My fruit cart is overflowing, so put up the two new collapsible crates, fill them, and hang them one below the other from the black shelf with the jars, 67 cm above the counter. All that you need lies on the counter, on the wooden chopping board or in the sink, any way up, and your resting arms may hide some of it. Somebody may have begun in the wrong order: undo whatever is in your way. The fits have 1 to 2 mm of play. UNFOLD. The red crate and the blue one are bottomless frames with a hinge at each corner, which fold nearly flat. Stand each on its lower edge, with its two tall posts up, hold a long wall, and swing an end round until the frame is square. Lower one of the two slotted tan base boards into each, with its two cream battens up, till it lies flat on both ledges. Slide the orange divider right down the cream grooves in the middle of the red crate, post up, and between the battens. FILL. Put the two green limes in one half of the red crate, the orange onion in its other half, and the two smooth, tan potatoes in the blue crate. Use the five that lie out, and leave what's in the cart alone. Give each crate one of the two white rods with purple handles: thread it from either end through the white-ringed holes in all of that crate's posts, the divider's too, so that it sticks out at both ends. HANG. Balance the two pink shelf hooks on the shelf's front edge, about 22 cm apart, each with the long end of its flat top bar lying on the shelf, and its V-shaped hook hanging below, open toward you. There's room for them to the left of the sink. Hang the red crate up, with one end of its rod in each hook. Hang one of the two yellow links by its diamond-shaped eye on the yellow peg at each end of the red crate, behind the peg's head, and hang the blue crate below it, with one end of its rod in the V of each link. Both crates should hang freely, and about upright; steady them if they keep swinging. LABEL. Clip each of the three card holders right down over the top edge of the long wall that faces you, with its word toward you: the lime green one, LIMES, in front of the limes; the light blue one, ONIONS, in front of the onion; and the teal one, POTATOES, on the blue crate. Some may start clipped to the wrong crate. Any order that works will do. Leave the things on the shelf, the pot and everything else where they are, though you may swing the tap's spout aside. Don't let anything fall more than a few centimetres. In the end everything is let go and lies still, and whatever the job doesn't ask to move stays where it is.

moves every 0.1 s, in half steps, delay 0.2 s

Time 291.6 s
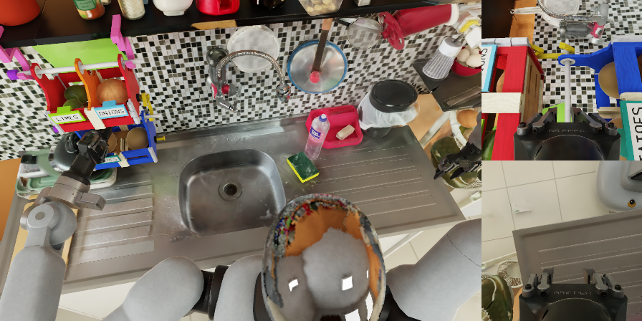C557 R658710369500600500400500500048e610593303 L411659388526491596498600509023e402665224

L500508500
L494506472
L485506445
L473508416
L474510400
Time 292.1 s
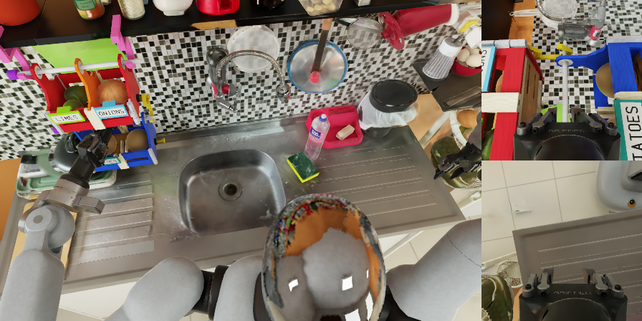C557 R658710369500600500400500500048e610593303 L410660385526492596498600508024e405665220

L468510394500498500531
L468508396500498500531
L477504439500498500523e550490469
L487500481500498500506e515488491
hold
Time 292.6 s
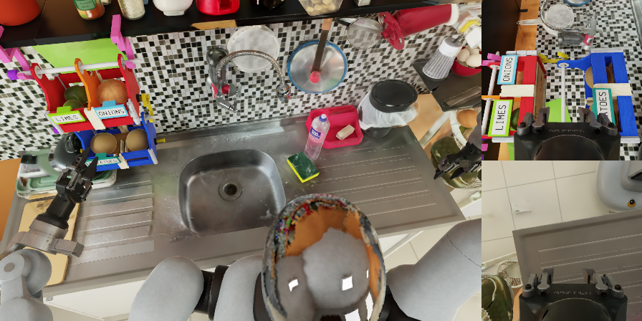C557 R658710369500600500400500500048e610593303 L404662361526493596498600508052e424665205

hold
hold
hold
hold
hold
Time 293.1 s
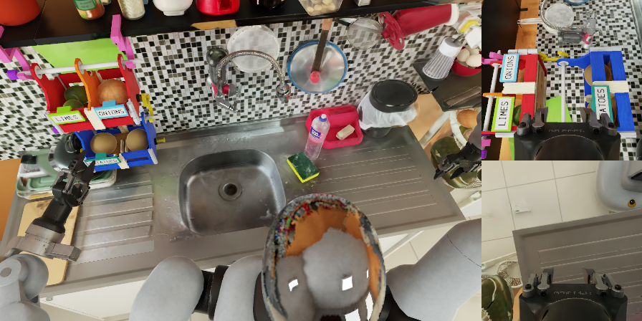C557 R658710369500600500400500500048e610593303 L404662359526493596498600508055e426663204

hold
hold
hold
hold
hold
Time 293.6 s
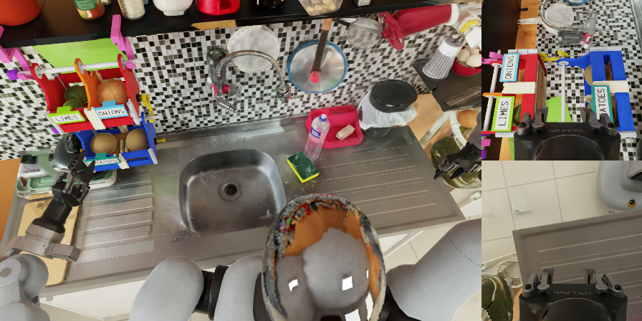C557 R658710369500600500400500500048e610593303 L403662359526493596498600508055e426663204

hold
hold
hold
hold
hold
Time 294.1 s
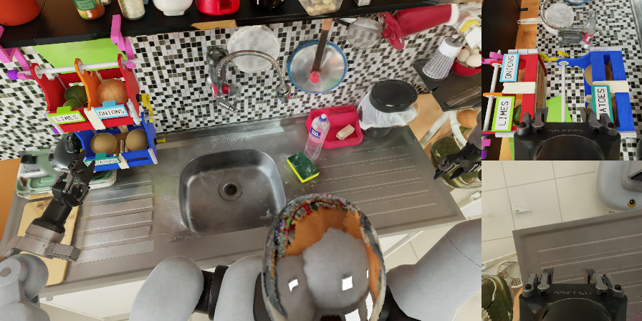C557 R658710369500600500400500500048e610593303 L403662359526493596498600508055e426663204

done
